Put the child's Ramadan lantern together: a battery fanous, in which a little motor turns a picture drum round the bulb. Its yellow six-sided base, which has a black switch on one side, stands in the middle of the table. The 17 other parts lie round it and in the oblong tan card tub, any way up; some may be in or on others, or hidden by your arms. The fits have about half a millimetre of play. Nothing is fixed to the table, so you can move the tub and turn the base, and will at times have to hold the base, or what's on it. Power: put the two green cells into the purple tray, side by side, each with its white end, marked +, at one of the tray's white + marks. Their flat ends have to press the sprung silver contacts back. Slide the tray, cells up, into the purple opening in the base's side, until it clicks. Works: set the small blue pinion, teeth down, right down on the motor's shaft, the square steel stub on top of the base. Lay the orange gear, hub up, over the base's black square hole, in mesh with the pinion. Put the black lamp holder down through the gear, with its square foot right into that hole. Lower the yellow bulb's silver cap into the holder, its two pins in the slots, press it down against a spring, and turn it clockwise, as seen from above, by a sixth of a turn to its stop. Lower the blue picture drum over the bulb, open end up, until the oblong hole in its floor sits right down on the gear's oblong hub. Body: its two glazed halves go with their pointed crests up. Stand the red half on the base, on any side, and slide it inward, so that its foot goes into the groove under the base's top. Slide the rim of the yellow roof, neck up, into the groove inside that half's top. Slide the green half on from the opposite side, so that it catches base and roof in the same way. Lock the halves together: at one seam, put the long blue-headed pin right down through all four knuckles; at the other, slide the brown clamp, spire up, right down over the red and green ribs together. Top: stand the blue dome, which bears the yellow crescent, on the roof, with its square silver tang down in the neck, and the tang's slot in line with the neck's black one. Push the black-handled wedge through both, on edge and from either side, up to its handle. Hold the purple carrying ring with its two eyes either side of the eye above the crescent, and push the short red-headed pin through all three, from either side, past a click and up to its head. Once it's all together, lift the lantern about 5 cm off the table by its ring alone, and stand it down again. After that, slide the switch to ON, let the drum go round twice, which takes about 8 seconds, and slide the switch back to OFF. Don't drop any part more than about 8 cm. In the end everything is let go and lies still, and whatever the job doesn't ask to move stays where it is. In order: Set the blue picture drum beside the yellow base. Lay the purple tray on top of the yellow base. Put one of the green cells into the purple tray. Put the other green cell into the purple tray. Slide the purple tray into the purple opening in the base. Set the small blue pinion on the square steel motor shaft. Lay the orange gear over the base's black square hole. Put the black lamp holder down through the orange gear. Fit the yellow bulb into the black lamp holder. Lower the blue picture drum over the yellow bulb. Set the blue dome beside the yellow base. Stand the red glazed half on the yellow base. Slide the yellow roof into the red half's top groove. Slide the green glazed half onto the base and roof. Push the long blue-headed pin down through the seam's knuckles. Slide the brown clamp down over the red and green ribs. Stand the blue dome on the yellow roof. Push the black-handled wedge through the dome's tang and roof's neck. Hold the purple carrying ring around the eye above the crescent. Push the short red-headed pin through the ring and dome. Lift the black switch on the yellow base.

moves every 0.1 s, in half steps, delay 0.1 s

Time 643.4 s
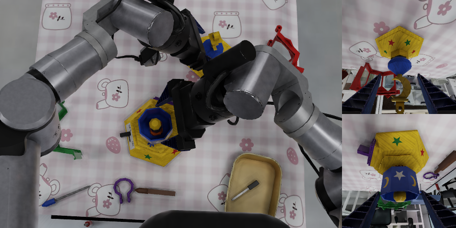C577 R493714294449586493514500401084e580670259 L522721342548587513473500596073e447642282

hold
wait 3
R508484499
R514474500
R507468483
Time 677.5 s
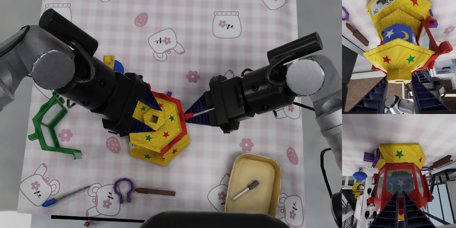C577 R506715297425564486518500402011e588674249 L492703293557579478535501594042e402644265

L500500500500498498514
L500500500500498498511
L500500500500500500509
hold
hold
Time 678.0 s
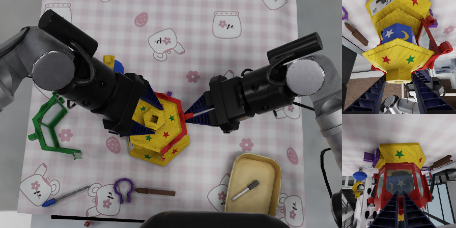C577 R506715297425564486518500402011e588674249 L492703293558579479534500594052e402644265

hold
L496494501
L491490503
L483476507
L474466510
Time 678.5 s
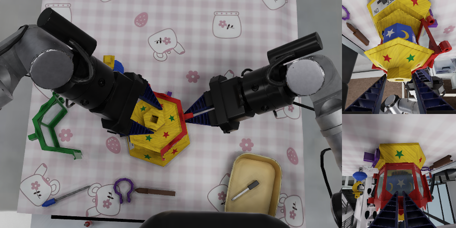C577 R506715297425564486518500402011e588674249 L491702293557579478534501594052e401643265

L476464512
L478470511
L489482506
L495494503
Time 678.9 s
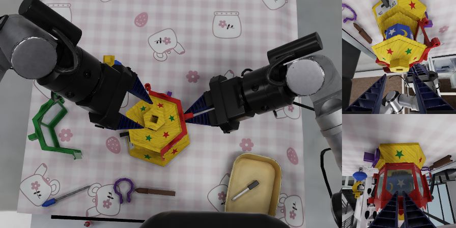C577 R506715297425564486518500402011e588674249 L487696295557579478534501594052e399640264

hold
hold
L486498498500496500500
L470498495500494500500
L451500492500488502500
